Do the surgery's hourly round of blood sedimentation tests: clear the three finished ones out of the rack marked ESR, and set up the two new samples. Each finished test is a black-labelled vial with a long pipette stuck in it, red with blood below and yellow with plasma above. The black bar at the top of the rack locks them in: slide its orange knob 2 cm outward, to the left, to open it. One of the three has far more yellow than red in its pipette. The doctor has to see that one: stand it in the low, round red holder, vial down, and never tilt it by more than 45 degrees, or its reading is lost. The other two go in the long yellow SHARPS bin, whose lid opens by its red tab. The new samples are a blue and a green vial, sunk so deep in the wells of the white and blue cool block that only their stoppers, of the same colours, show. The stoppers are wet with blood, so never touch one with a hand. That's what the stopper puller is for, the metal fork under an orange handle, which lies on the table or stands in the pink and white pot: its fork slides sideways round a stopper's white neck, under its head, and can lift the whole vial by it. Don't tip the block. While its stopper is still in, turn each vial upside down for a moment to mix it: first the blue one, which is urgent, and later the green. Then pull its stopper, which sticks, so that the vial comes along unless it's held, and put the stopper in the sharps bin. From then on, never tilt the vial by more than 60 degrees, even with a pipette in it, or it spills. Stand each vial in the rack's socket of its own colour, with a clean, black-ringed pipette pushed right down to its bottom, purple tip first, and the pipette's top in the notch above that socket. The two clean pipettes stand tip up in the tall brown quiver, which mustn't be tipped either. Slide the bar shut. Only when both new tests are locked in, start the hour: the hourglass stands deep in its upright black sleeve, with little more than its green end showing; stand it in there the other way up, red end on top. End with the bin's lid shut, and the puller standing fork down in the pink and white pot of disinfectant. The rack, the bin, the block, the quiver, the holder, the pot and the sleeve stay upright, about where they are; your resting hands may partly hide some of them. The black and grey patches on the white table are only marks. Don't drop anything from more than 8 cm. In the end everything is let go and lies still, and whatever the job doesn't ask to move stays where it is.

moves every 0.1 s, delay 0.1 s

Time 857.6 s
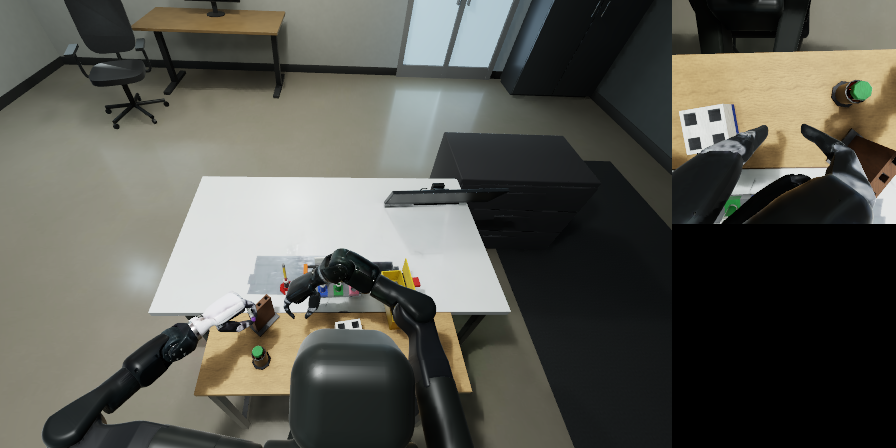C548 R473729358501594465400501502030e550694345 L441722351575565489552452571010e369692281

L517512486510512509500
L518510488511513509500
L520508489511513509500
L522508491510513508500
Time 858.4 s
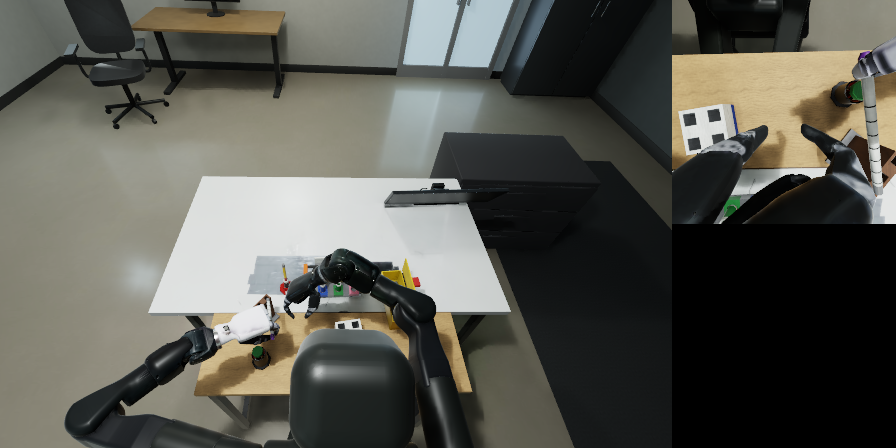C548 R473729358500594465400501502030e550694345 L455731343551586491583454532010e372702289

L527507496510514507500
L524506497509512506500e509503525
L520505498507510505500e507497522
L511501499504506503500
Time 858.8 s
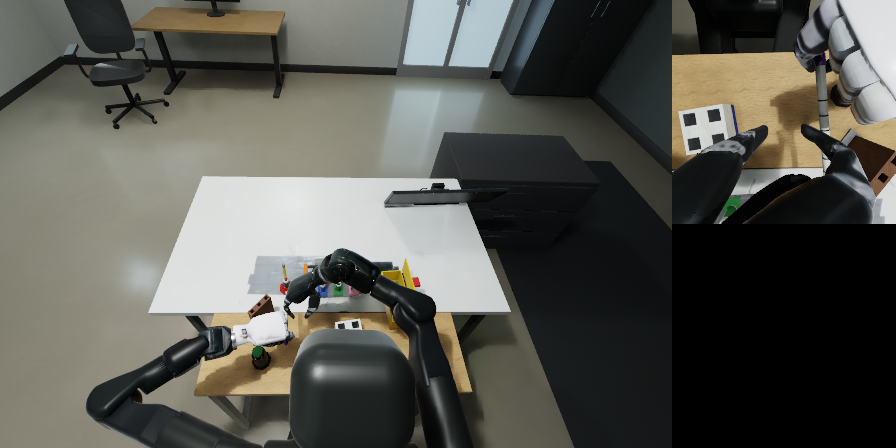C548 R473729358500594465400501502030e550694345 L464735341541591494591460512010e375706297

L509499501504504502500
L508502500504504503500
L509503499503505503500e504493512
L509503499503504503500e504490512
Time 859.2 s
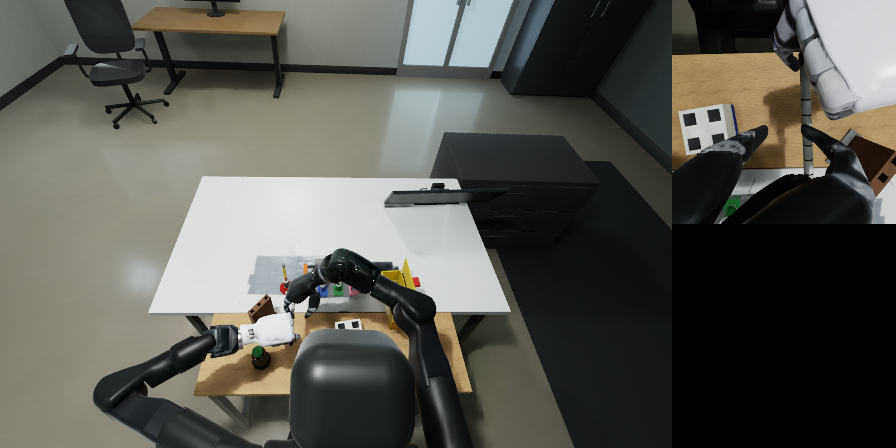C548 R473729358500594465400501502030e550694345 L467736341538592496592462506010e376705301

L508501501504504503500
L508501501504504503500
L508502500503504502500
L505502500501502501500e503493507
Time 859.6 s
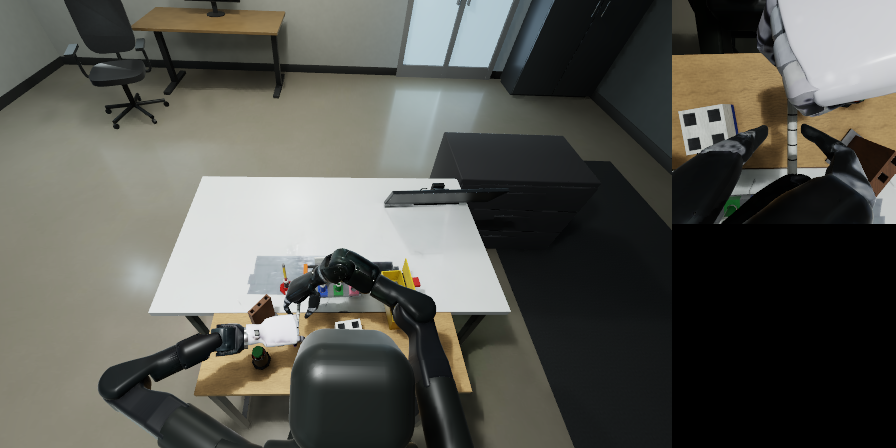C548 R473729358500594465400501502030e550694345 L470736341536593499593464500010e378703304

L502501500e501491504
hold
L499499501
hold
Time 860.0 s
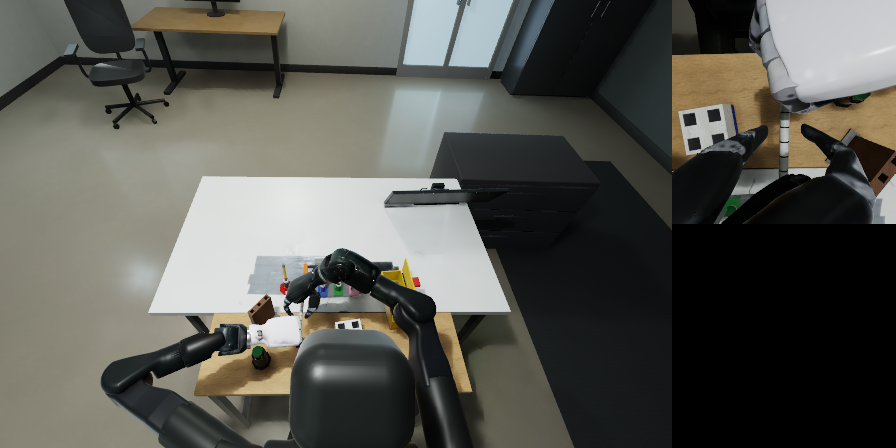C548 R473729358500594465400501502030e550694345 L471736341535594498594465498010e379702306

hold
R501509497
R501517494499501500500
R502523492
R504527492498502499500 Le500488503
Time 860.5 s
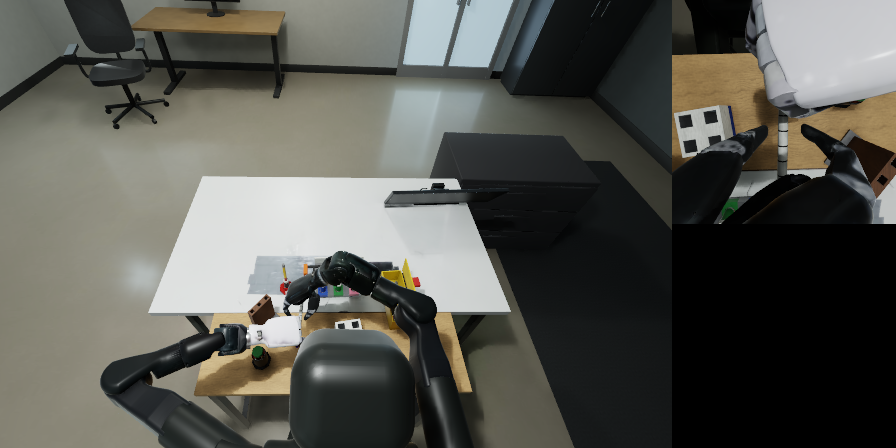C548 R472733356499594465400500503030e551696345 L471736341535594498594465499010e379701306

R503518495 Le501489503
R502509498
R501503500500500500473
R500501500500500500473
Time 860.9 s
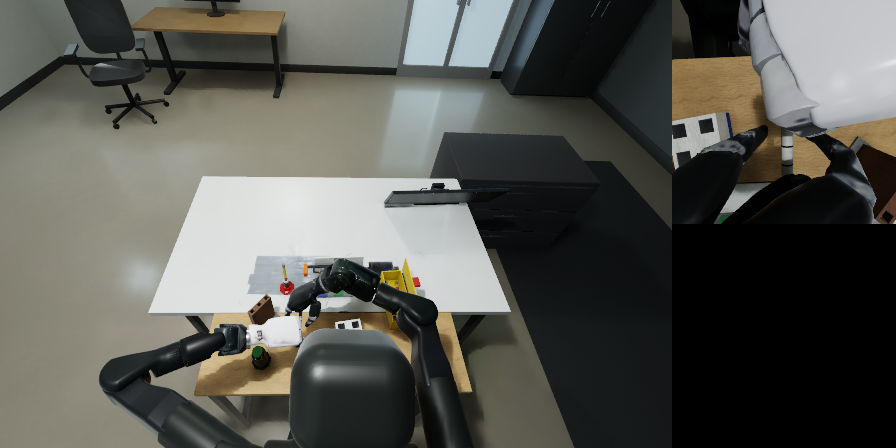C548 R473737355499593463400501504017e553700345 L471736341535594499594465499010e379700306

R500501500500500500492
hold
hold
hold
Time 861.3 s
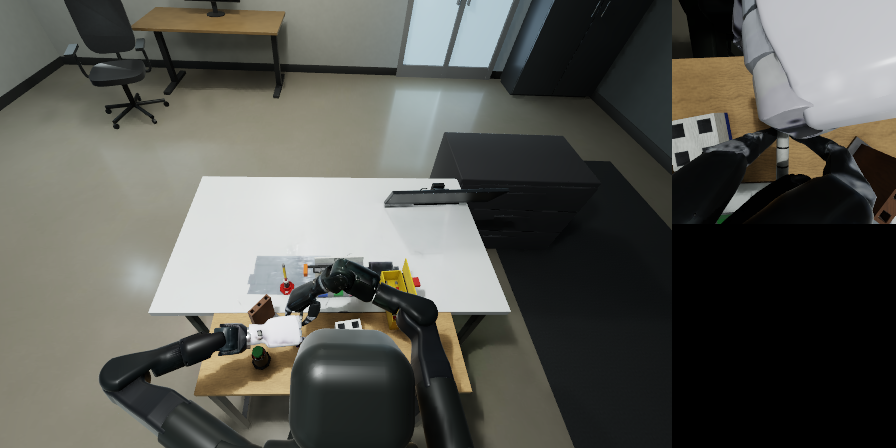C548 R473737355499593463400500504008e553700345 L471736341535593499593464498010e379699307

hold
hold
hold
hold
L500500501500500501530
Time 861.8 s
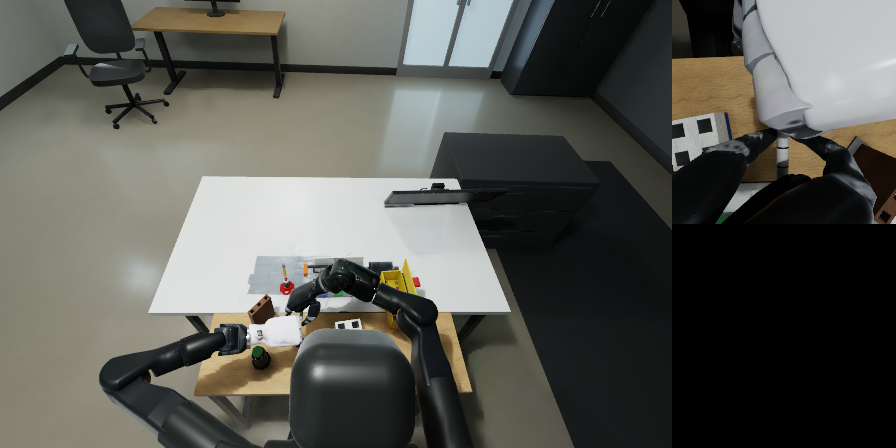C548 R473737355499593463400500504008e552700345 L471736341535593499593465498010e379699307

L500500500500500501530
L500499500500500500515
L501498501501500499505
L501498501
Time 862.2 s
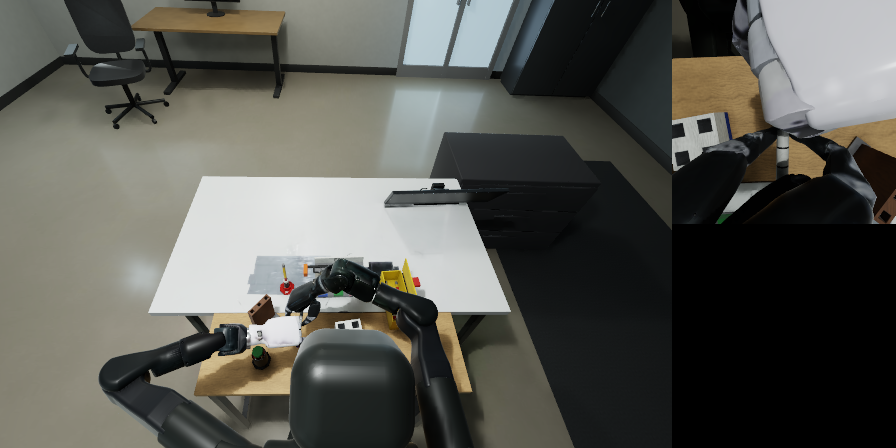C548 R473737355499593464400500504008e552700345 L471737341534594498594466499029e379699306

hold
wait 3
L497492500
L495486500
L494484501
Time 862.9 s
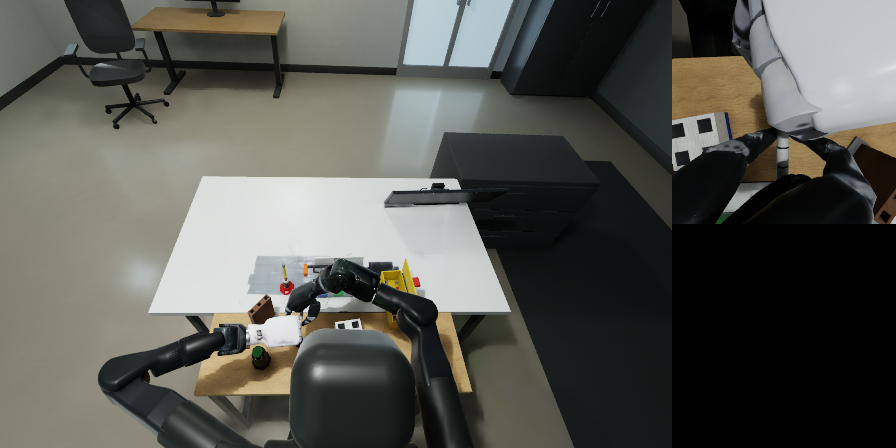C548 R473737355499593464400500504008e552700345 L470734341535594499594465499029e378698306

L495486500
L495489500e499482498
L496491500e499481498
L496492500
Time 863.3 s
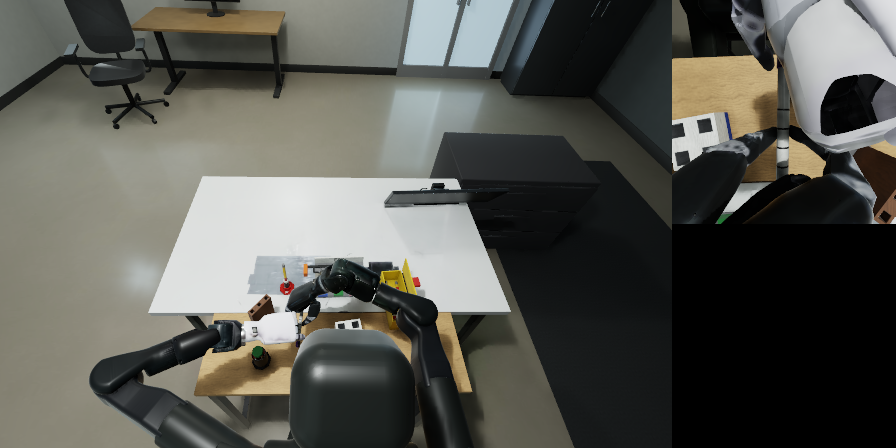C548 R473737355499593464400500504008e552700345 L468730341535594499594465498029e377693304

L497491501
L496492501
L497494500
L498496499e500490499
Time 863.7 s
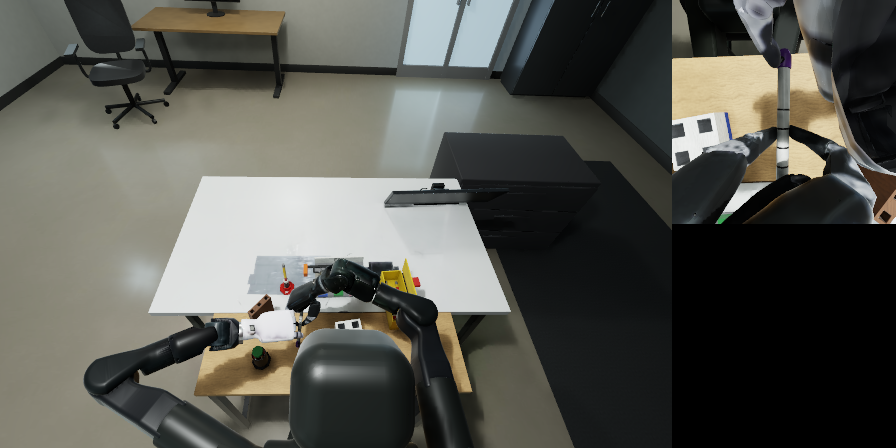C548 R473737355499593464400500504008e552700345 L467727341535594500594465498029e377690304

Le501492501
hold
hold
hold
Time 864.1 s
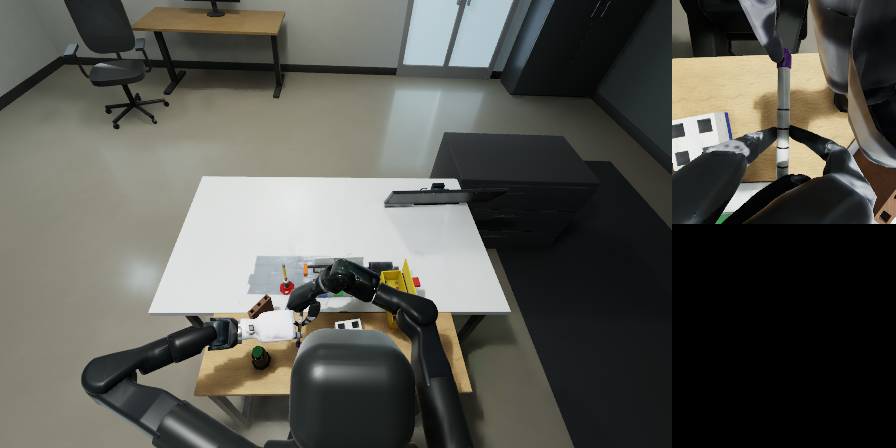C548 R473737355499593464400500504008e553700345 L467727341534594499594466497029e377688304

hold
R505502509508500500500
R510504518515500500500
R513504522518500501500
R515505522518500501500
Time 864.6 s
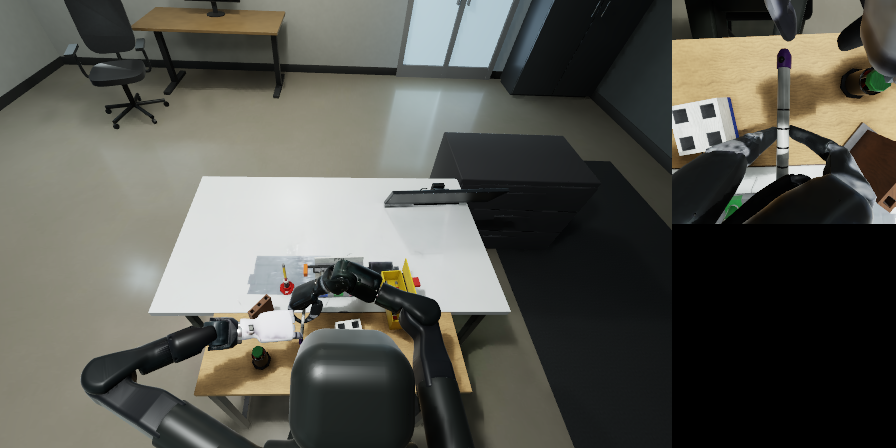C548 R476739360501598480400501504008e556699345 L467727341534594499594466498029e377688303

R515504521518500501500
R515504522518500501500
R514504521518500501500
R514505521518500501500
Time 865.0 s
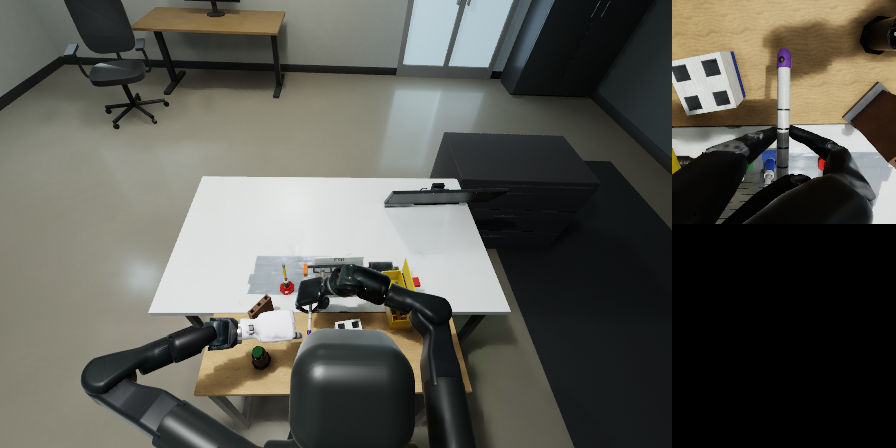C548 R481741369501600507400501503008e563698345 L467727341534594499594466498029e377688303

R515506520518500501500
R515507520517500500500
R515508519517500500500
R515509519517500501500
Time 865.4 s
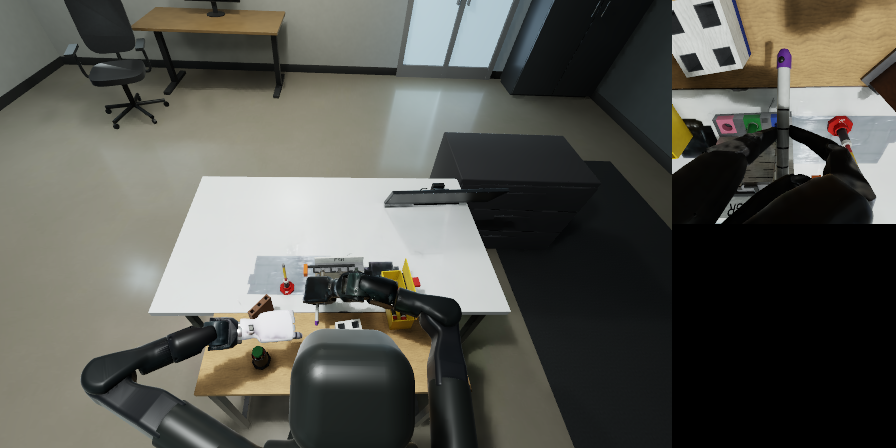C548 R486743378503594533400502503008e569699344 L467727341534594499594466498030e377688303

R515509518517500501500e519501497
R516510519517500501500e518501497
R516508519517499500500
R515508519517500500500
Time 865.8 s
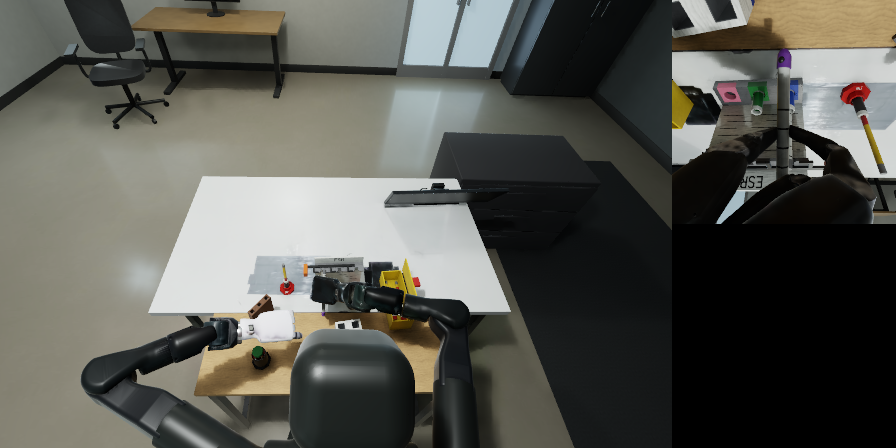C548 R492745386502583556400501502008e575701342 L467727341534594499594466498030e377688303

R515509519517500501500
R514511517516499501500
R516512518516500500500
R516512519516500500500
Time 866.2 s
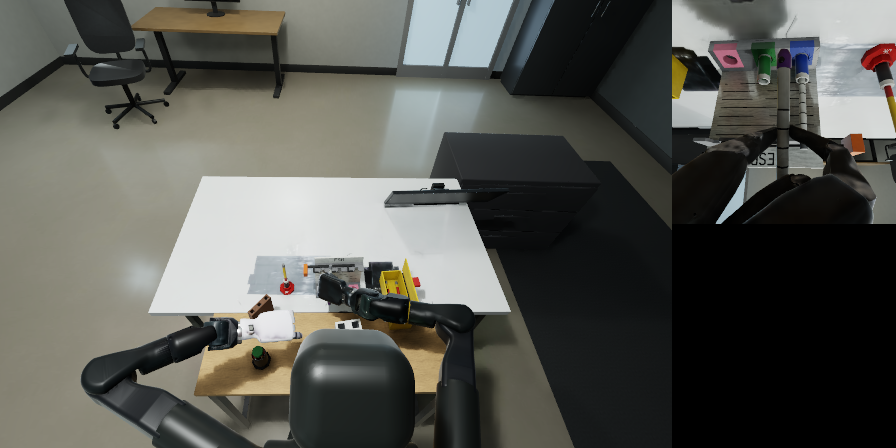C548 R497747395503565576400501503008e579705341 L467727341534594499594466498030e377688303

R510510510509500500500
R509510509508500500500
R508506512511500501500
R508506512510500501500
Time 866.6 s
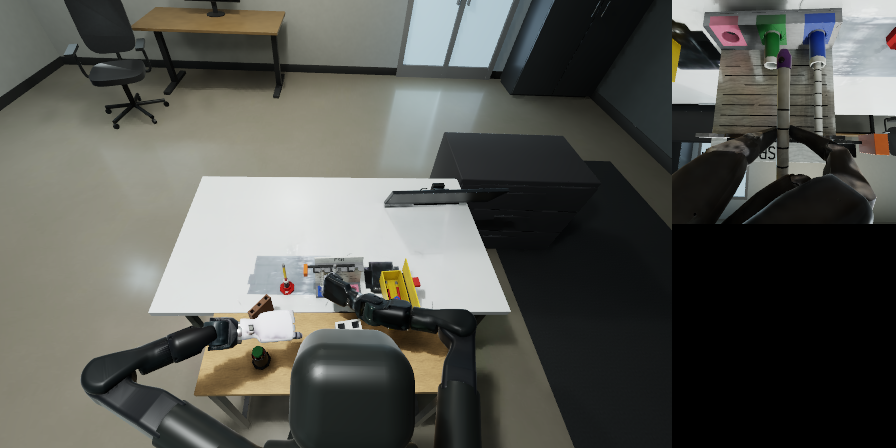C548 R500749400502551586400501502008e581709339 L467727341534594499594466498030e377688303

R507508506505500500500e505517494
R505506505504500500500e504518494
R504505505504500501500
R503506505505499501500
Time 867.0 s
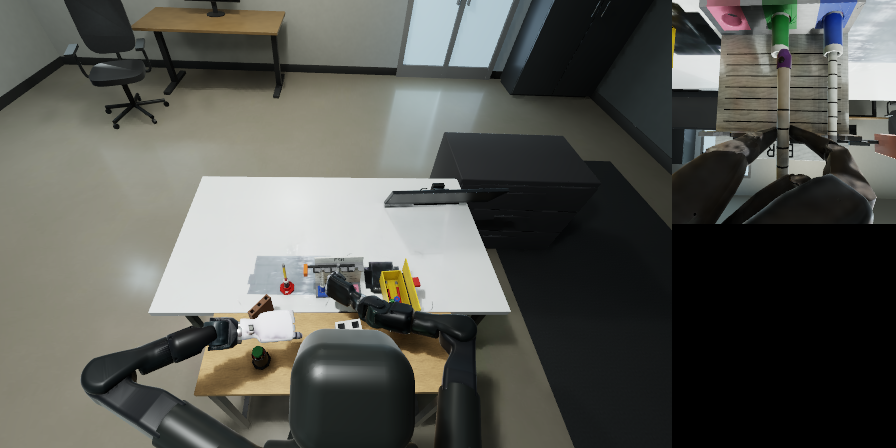C548 R503751403503544590400502503008e583714337 L467727341534594499594466498030e377688303

R503505505505499501500
R503504505505499501500
R503504505505499500500e502516494
R502504503503500500500e501516494
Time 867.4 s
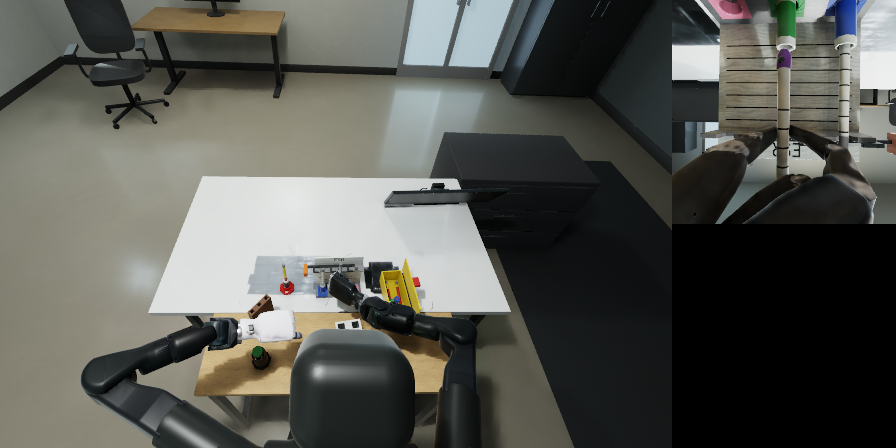C548 R505751406503535594400502502008e584717336 L467727341534594499594466498030e377688303

R500505500
R497504497
R497501498
R498500499
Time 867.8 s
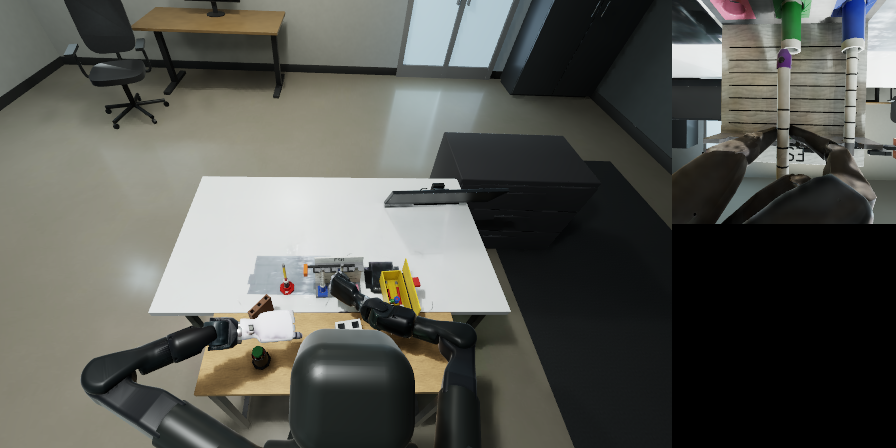C548 R506752406503536593400501503008e583720335 L467727341534594499594466498030e377688303

R498499499
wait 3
R497502508
R495504515
R496503520
R496500519
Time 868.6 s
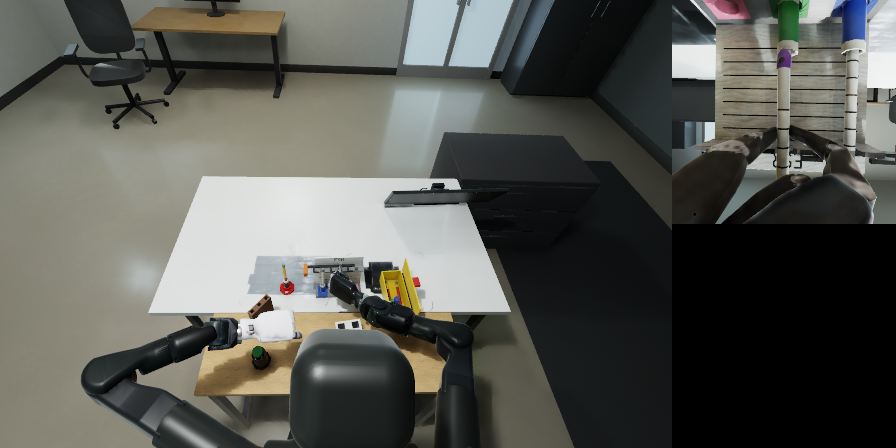C548 R505754410503536593400502502008e581721336 L467727341534594499594466498030e377688303

R497497512
R498496505e496503500
R499502501e498507498
R500508500
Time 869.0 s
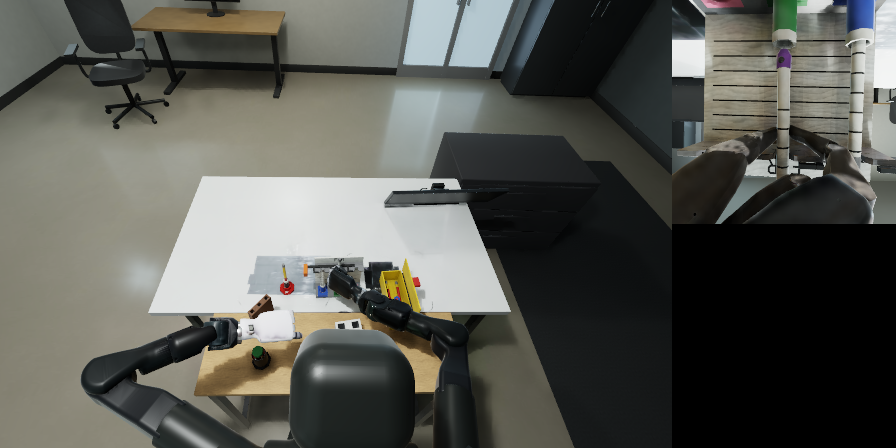C548 R504752414503535594400501503008e579721336 L467727341534594499594466498030e377688303

R500513499
R500512499
R500512500
R500514500
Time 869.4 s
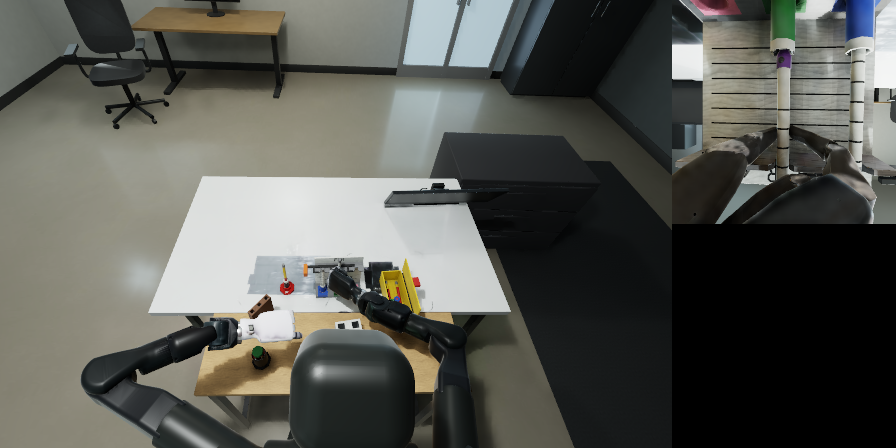C548 R504756414503535594400501503008e578724336 L467727341534594499594466498030e377688303

R500517500
R500519499
R501523498e495518493
R501526497e495519492
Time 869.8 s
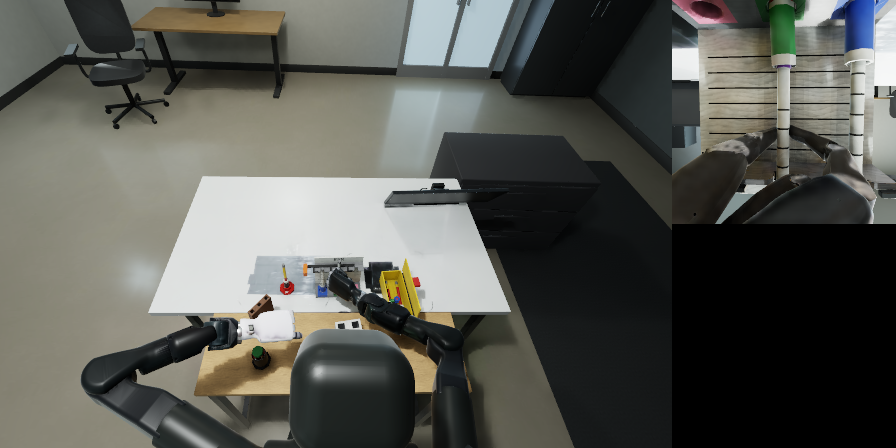C548 R503758415502532595400499502008e576727335 L467727341534594499594466498030e377688303

R502527496496501499500
R503529494495501498500
R503532493495500497500
R503533492494500497500
